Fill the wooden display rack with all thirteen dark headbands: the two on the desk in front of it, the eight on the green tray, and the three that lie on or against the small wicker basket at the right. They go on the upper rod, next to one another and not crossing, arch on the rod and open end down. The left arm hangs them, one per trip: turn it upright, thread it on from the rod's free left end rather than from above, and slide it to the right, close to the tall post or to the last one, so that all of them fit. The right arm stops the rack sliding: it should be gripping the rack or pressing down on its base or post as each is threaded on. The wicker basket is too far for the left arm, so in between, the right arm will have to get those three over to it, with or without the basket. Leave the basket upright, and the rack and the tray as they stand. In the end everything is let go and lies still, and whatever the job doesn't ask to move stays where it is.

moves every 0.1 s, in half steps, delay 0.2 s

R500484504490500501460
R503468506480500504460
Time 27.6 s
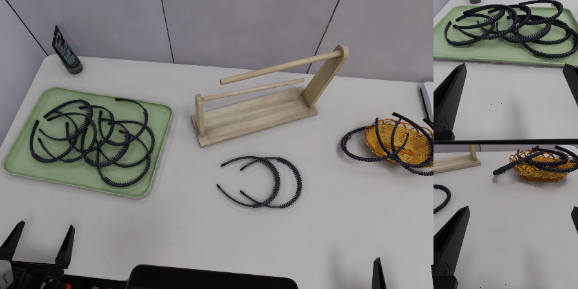C564 R584636259514506599599502486094 L417640277507513599600501492094

R506440524464502505460
R506426538450500507460
R506422570438502504468
R499426595430498503485
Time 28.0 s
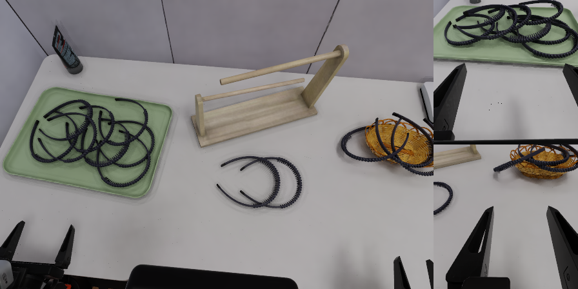C564 R585626261515524596599502484032 L417640277507513599600501492094

R498446627423502497500
R492456651419500495500
R480490675413498490500
R474514691410498484500
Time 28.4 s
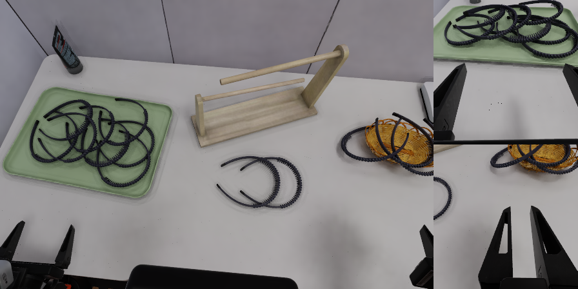C564 R585614274514554583599497486017 L417640277507513599600501492094

R462554700408498480500
R455586705405496477500
R448622696407494473500
R443652686409494470500
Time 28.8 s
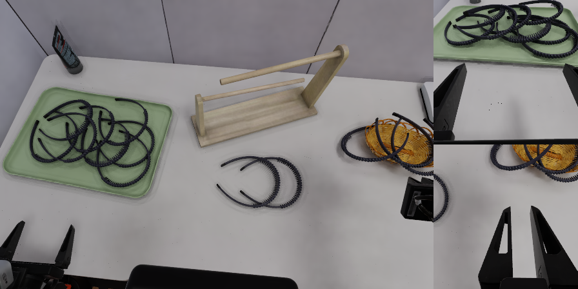C564 R583613294517577561599487489017 L417640277507513599600501492094

R445664660419494471500
R450670633427492473500
R463652598444494477500
R476628567460496484500
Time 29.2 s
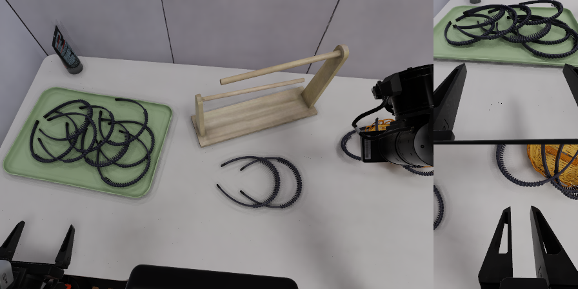C564 R577626313525590535597474497017 L417640277507513599600501492094

R487582533477498492500
R499532510492500497500
R500500504
hold
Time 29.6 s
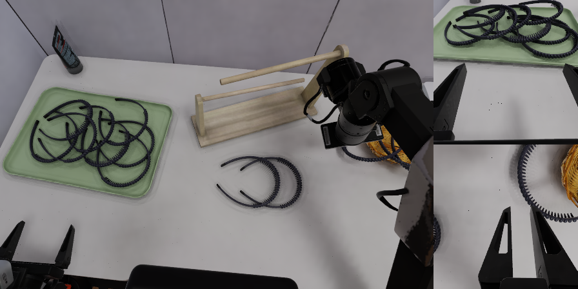C564 R574642321531593518595468505017 L417640277507513599600501492094

hold
hold
hold
R509526509
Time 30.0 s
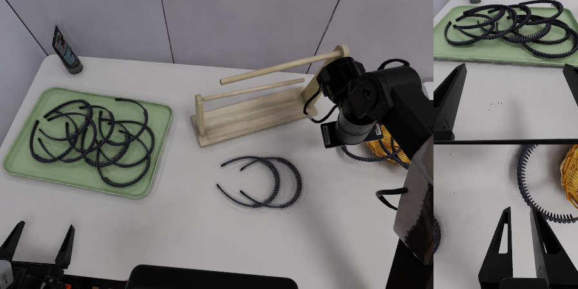C564 R574642322531593519595468505017 L417640277507513599600501492094

R520552516
R528568516
R531570513
R523562510
R519554506
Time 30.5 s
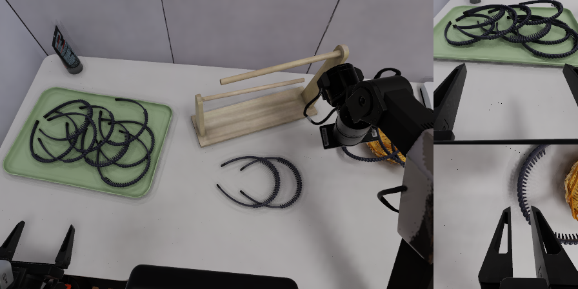C564 R577652326531593521594467504017 L417640277507513599600501492094

R512540503
R510530501
R506516499
R506508499
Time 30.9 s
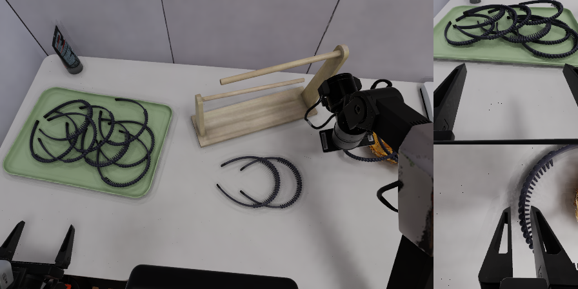C564 R579659327531593520594467504017 L417640277507513599600501492094

R504506500498500500482
R504506500498500500482
R502506498498500500494
R502504498
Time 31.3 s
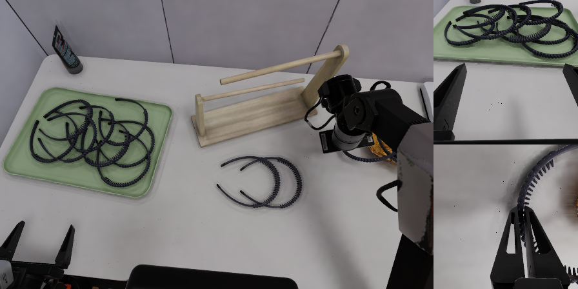C564 R580659327531593520594467504004 L417640277507513599600501492094

R502504500
R502504500
R500502502502492496497
R496500502503482492497
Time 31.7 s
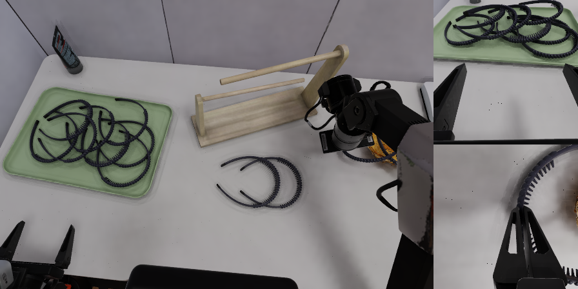C564 R580660327531593520594467504003 L417640277507513599600501492094

R492496501505478487497
R488492501507476487497
R488478501505484493497
R492466499504492498497
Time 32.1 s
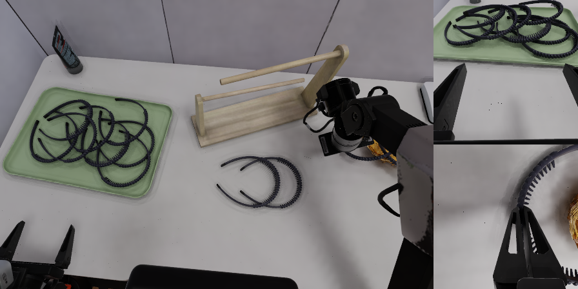C564 R580660328535590526590460516003 L417640277507513599600501492094

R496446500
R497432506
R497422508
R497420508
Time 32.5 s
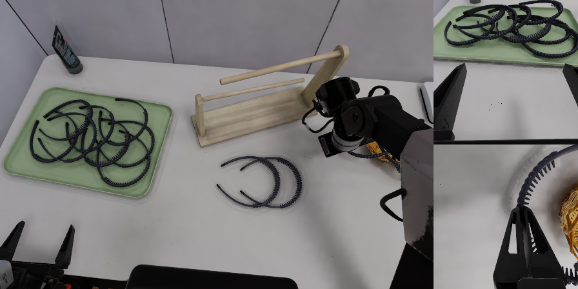C564 R579654327535590526589459519003 L417640277507513599600501492094

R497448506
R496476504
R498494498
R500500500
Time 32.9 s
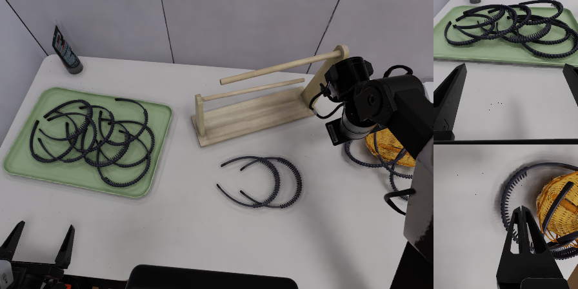C564 R579644329535589529589459518000 L417640277507513599600501492094

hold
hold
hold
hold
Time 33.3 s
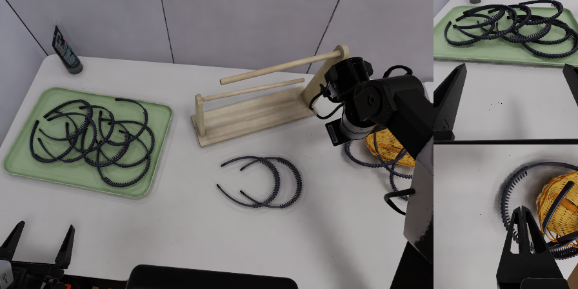C564 R579644328535589529589459519000 L417640277507513599600501492094

R502508480489494509522
R506520461478488518522
R513524451472488521515
R515522448472488521500
R511532471483494514500
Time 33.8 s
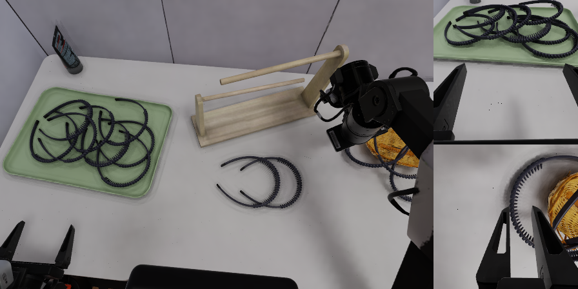C564 R579648323524595519591471531021 L417640277507513599600501492094

R513542493
R508544503
R508544503
R508534501
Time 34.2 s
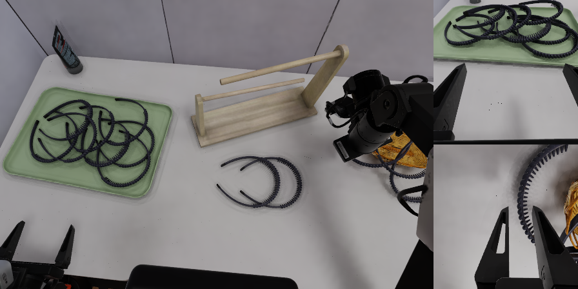C564 R581655320518597513591478535021 L417640277507513599600501492094

R506526499
R502512500
R500506500
R500502500500500500479
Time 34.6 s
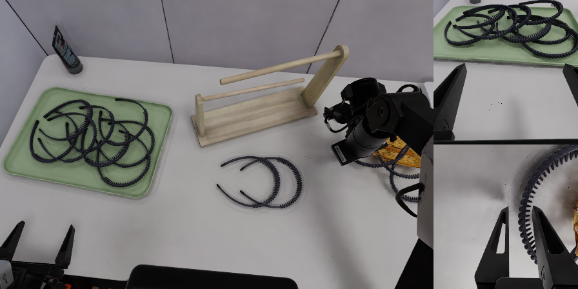C564 R583660320518598513591479535021 L417640277507513599600501492094

R500502500500500500479
R500500500500500500491
hold
hold
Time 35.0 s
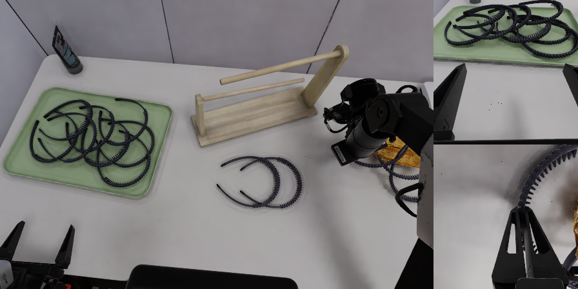C564 R583660320518597513591478535004 L417640277507513599600501492094

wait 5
R506496501
R511492505498502500496
R519488508498504498496
R523484512498504496496
R525480514498504496496
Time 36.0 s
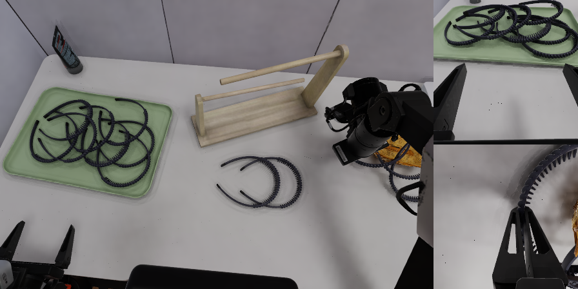C564 R584659321518598511592480535004 L417640277507513599600501492094

R527480514498504496496
R515476513498498496496
R503470508498492498496
R495464509498490500497
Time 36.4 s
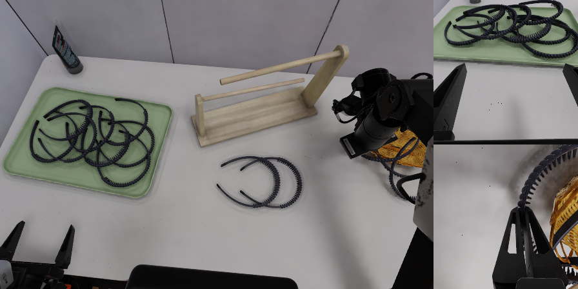C564 R588656322519598508592480534004 L417640277507513599600501492094

R495462507500490502497
R493460507502488502497
R492458505504490502497
R490454503514494499497
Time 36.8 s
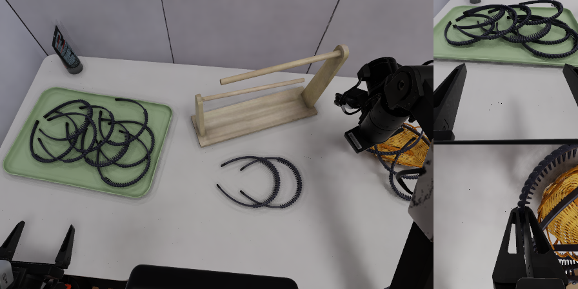C564 R586650323516598508589482542004 L417640277507513599600501492094

R488452499522498498497
R491462495518500498497
R497472494510500497497
R502486498
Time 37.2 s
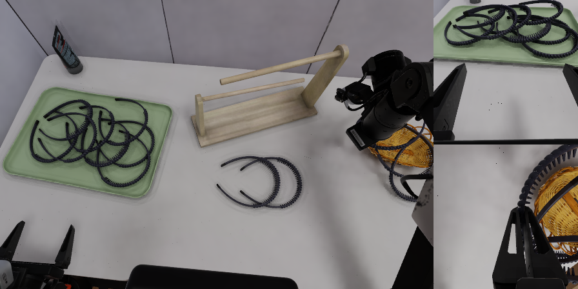C564 R584643323515597517588479543004 L417640277507513599600501492094

R502494498
R502494500
R502494500
R500494500
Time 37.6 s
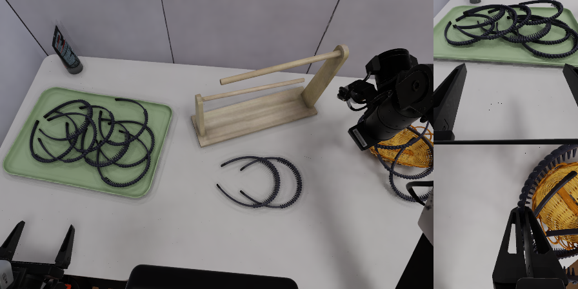C564 R585642323516597518588478542004 L417640277507513599600501492094

hold
hold
hold
hold
hold
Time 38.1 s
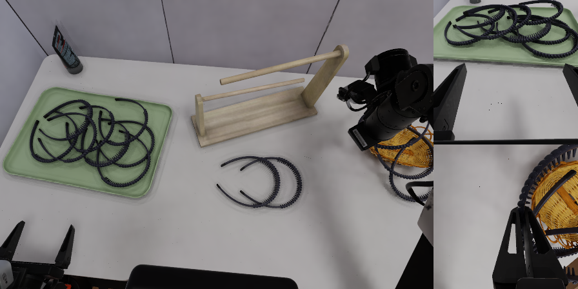C564 R585642323516597518588477542004 L417640277507513599600501492094

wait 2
R482492496498490502497
R463484489495480507497
R426490481489458511497
R401502473485442513497
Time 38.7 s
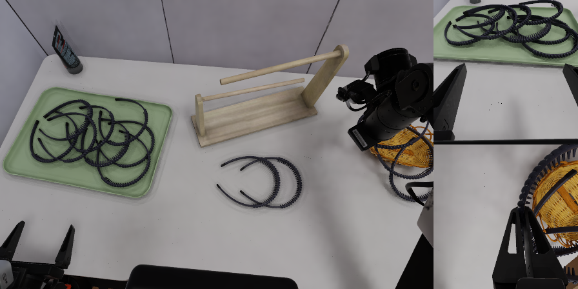C564 R581640322514598517585480548004 L417640277507513599600501492094

R376516463484430518497
R368522458484426520497
R367528450484424520497
R368530444486424521497
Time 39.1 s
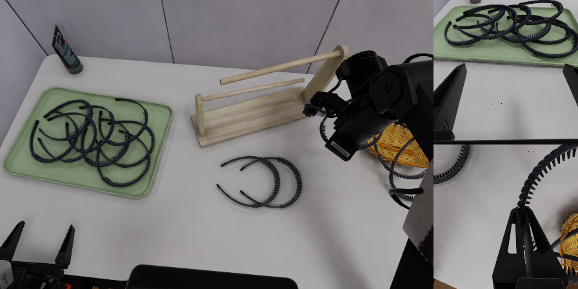C564 R559641315495599510555494583004 L417640277507513599600501492094

R372532438488424521497
R375534433488424521497
R377536427490424521497
R380538423490424523497
